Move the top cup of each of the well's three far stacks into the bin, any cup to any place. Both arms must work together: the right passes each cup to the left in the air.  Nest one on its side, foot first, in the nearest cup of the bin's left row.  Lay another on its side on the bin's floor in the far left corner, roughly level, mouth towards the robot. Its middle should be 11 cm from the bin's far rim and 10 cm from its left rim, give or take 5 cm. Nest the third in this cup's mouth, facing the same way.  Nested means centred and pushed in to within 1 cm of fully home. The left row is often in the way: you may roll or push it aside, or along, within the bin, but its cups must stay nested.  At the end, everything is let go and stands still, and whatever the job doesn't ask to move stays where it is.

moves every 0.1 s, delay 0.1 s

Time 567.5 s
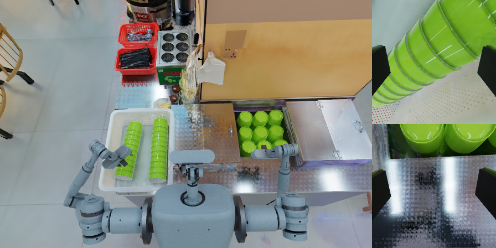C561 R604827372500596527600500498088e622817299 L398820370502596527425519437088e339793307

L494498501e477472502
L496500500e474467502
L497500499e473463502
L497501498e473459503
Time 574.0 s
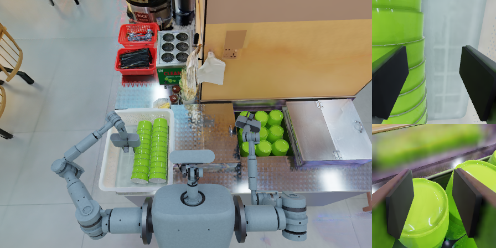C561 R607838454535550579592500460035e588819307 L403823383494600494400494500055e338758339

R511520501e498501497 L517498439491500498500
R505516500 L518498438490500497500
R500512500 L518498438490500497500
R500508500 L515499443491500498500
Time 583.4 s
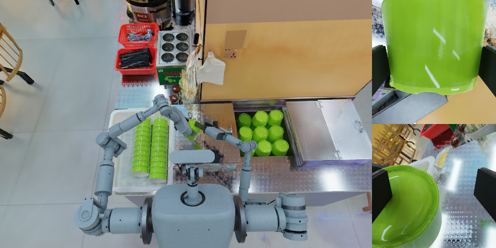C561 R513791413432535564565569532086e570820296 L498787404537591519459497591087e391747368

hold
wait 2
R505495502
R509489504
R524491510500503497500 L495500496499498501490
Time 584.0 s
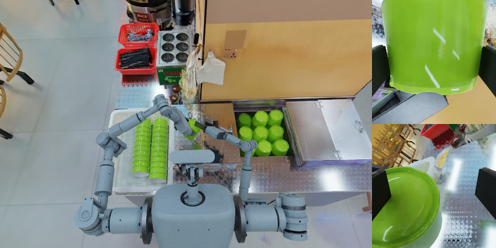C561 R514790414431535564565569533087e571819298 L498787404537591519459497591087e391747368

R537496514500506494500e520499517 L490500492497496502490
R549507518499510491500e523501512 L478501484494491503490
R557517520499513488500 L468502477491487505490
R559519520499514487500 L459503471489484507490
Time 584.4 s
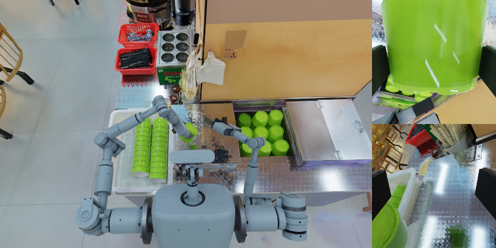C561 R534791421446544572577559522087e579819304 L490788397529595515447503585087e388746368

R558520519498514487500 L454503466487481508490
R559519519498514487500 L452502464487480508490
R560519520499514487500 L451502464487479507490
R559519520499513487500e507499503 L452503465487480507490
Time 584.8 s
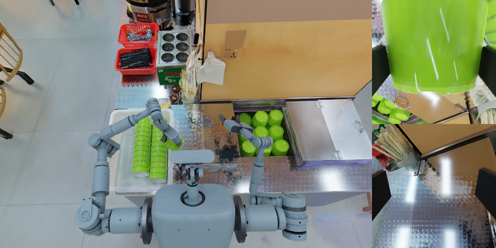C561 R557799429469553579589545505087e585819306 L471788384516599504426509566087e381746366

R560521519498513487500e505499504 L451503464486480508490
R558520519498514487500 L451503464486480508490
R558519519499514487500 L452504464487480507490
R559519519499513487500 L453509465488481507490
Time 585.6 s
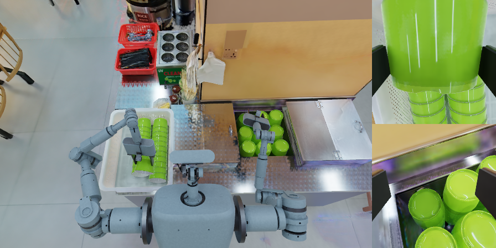C561 R609816445525558578594506466087e594818310 L431797353502596471401505511087e355757353

R541531514499505495500 L468525476493490503490
R535531510499503498500 L479517484495494503490
R528530508 L487510490497497502490
R519522505 L494504495
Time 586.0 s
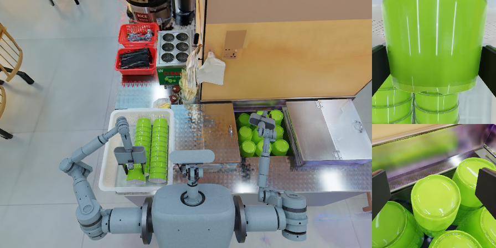C561 R625829451534556575591500460087e597818311 L419805344501593462400501499087e344763342

R511513502 L498501499
R505506501
R502502500
hold
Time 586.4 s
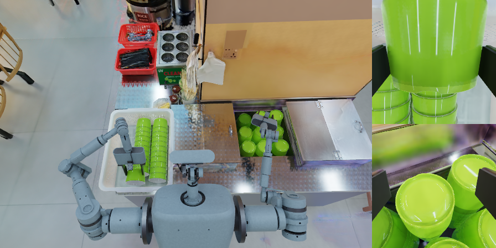C561 R629833452534557575591500459087e600818311 L418806343501592462400500498087e343764341

hold
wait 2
R505504501500500500460 L500505500
R510509502500500500460 L500510500
R518516502500500500460 L500523501
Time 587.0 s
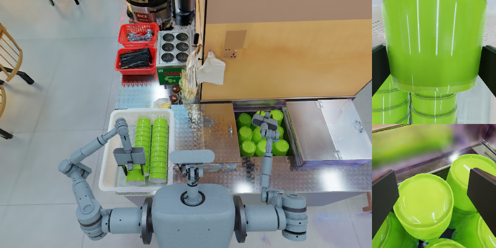C561 R631835453534556575591500459061e601818310 L418807343501592462400500498087e343765340

R525522503500500500475 L500533502
R519520502500500500489 L499536502
R509517501 L499537502
R504514500 L498531501
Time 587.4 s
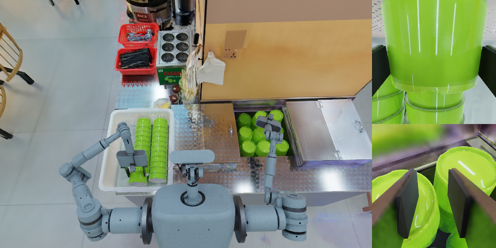C561 R639843454533556576591501459029e605818309 L418823345501593462400500498087e342769337

R501511499 L499525501
R500507500e493501499 L500519501
R500505500e493501500 L500515500
R499503500 L500510500
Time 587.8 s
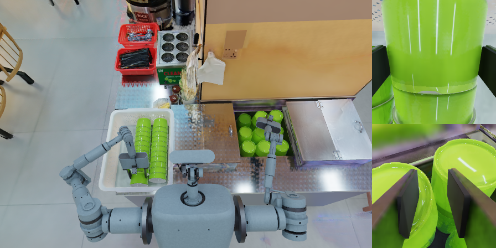C561 R640846454533556576591501459028e605818309 L418832345501593462400500498087e342772334

L500506500
L500503500
hold
hold
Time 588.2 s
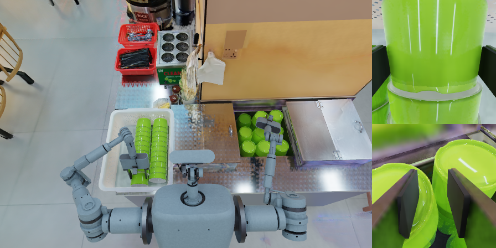C561 R640846454533556576591501459028e604818309 L418833345501592462400500497087e342773334

hold
L500501501502499500490
L501502502504499500490
L501501504
L500500506
L500500506
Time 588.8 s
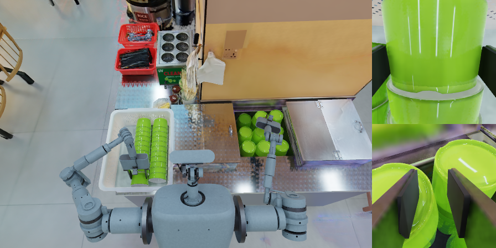C561 R640846454533556576591501459028e604818309 L418834346501593464400500497087e342773333

L500500504
hold
hold
hold
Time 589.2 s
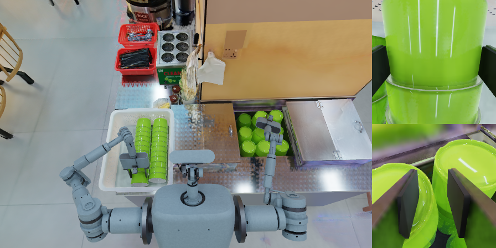C561 R640846454533556576591501459028e604818309 L418834348501593465400500497087e342773334

hold
R500500500500500500472 L500500500501499500514
R500500499500500500472
R499500500500500499488 L500497496
L500493492
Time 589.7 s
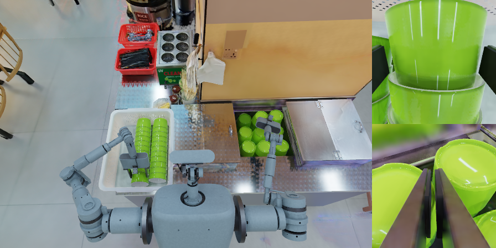C561 R640846454534555576591500459003e604818309 L418834347502594465400500497089e342773334

R500494500 L501489484
R501488499 L501487478
R500475500 L501488474
R499464500 L501490473
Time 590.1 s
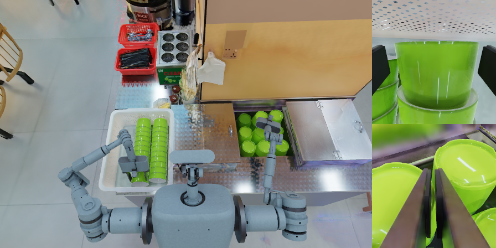C561 R639843453534557575591500459003e605818309 L419828338502594465400501496088e340773332

R497451498503496499497 L500493480
R495444496505494498497 L500496487
R495446494505494498497 L500498494
R493449494505494498497
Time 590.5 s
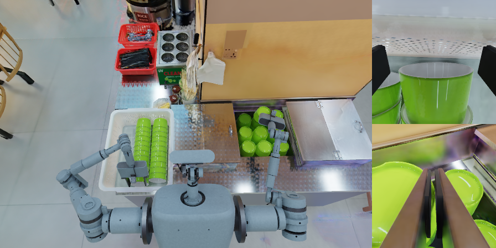C561 R637824452529554579594500465003e607817310 L419826332502594465400501497088e339773330

R496465496504496498497
R498479498502497499497
R500490499
R501496500e495500501 Le503505499
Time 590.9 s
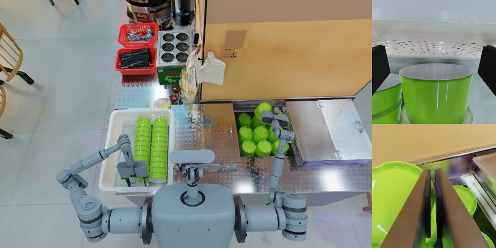C561 R635811450525550583596499472003e611816310 L419826332502594465400501497088e339773330

Re494501501 Le503505499
hold
hold
hold
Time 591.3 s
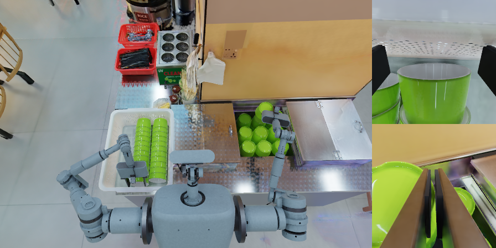C561 R636810450525550583596499471003e610816310 L418826332502594465400500496088e339774329

L500506499500500500466
L500512497500500500466
L499508498499500500483
L499503500
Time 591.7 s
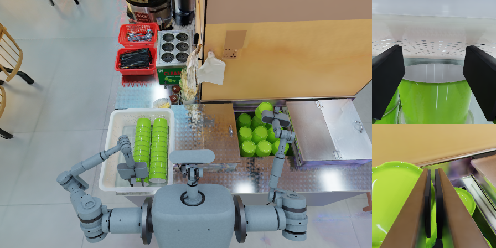C561 R636810450525550583596499471003e610816310 L419829332502594466400501496057e339775329

hold
hold
L500500507
L500499514
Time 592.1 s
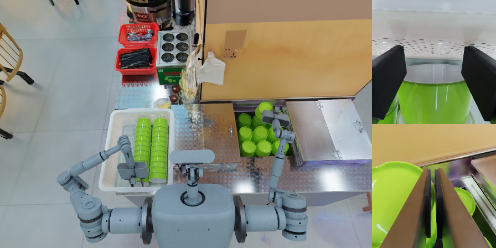C561 R636810450525550583596499471003e610816310 L418829332502594465400501496055e339775329

L500499517
L500499519
L499499514
L499500509
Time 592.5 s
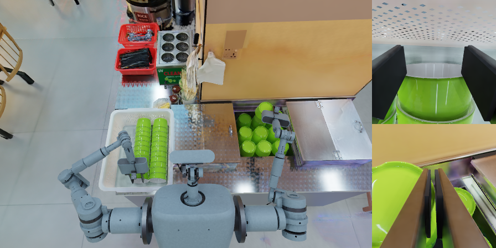C561 R636810450525550583596499471003e610816310 L418829339502593465400501496054e340774331

L500500504e503504500
hold
hold
hold
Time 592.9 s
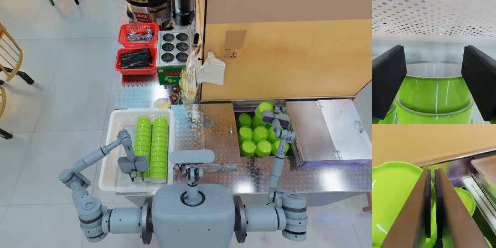C561 R636810450525550583596499471003e610816310 L418829341502594465400501496054e341774331

hold
R494497499500499501497 L500499497500501500533
R489494497500498502497 L500499494500501500533
R477487494500496504497 L502484497501501500517
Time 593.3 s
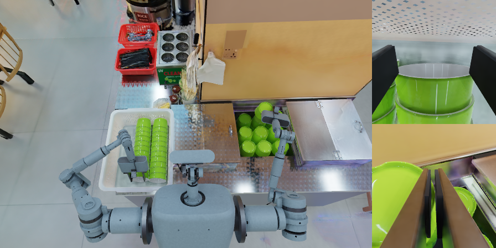C561 R634810450524550583596500472003e610816310 L418829340502594465400501497079e341774332

R467482491500493506497 L503469500
R456477488500491508497 L517462513505507497500
R450476486499490508497 L528461524509512495500
R446479485499489509497 L533460529510514494500
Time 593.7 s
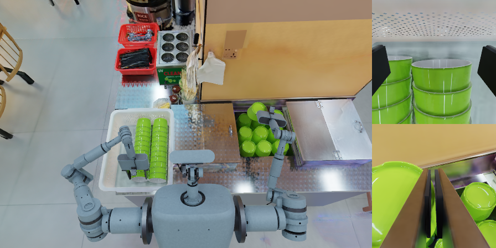C561 R615801444507553584598512485003e607816311 L424814344502596471400504506088e347769340

R446484485500489510497 L536461531510516494500
R444491484500489510497 L538463533511517494500
R443495484499489509497 L537466533512518493500
R442496483499489510497 L539467534513519493500
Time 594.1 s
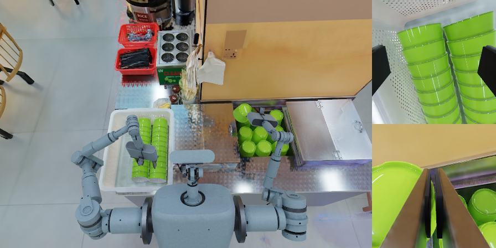C561 R591796438485553583596527501003e600817312 L440799358505599486406510533088e360760354

R441496483499488511497 L539469535514520493500
R440497483499488510497 L540470536514521492500
R442497483499489510497 L539471535513520492500
R441497482499488510497 L540471535514520492500
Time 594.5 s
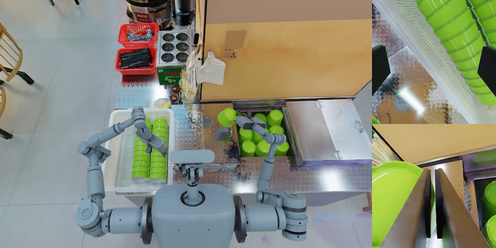C561 R568794431465550579590540515003e593818310 L455788372514599501420511559088e369752361

R442497483499488510497 L539471535514521492500
R442497483499489510497e471501491 L539471535513521493500
R441497483499489510497e469500490 L539472535513520493500
R440497482499488511497 L536481530511516494500
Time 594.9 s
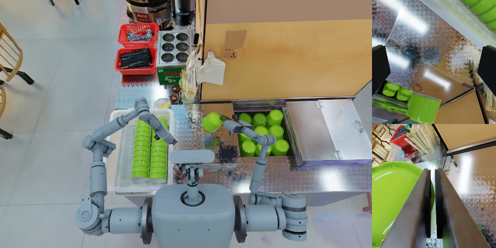C561 R543793424444544570579553529003e583819307 L472775387529595514445504583088e376746365

R442497482499488511497 L532491525508512495500
R448497484499490509497 L528505519504507497500
R456498487499491507497 L523517512
R470499491500494505497 L516515507
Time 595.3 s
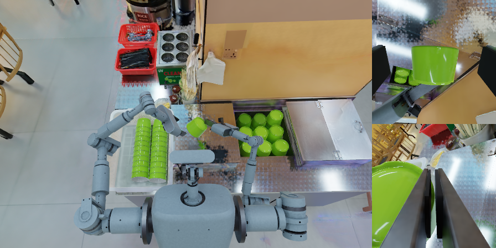C561 R517791416426535558563566541003e573818303 L487774398538591519458499591088e383745367

R483500495500497503497e503502498 L509510503
R492500497e507502501 L504505501
hold
hold
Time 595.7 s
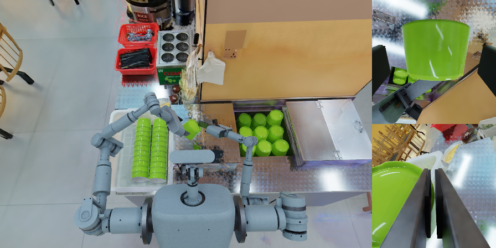C561 R511791414423533555560568543003e572819302 L489777399537591519458499591088e386746368

hold
L503503502
L507506504501501501500
L513513506
L518518509500501502500
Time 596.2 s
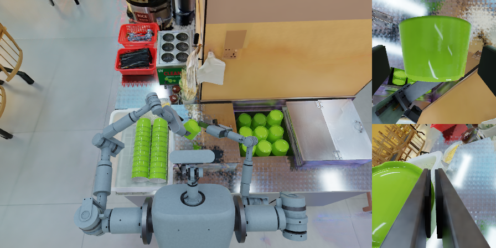C561 R512791414423533555560568543003e572819302 L493780401537591519459497591088e388747368

L515516508
L513512506
L508508503
L504504501
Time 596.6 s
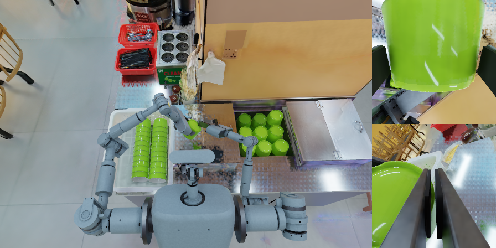C561 R512791414423533555560568543003e573819302 L498785404536591519459497591088e393748368

L501502501
hold
hold
hold
L500500500500500501472
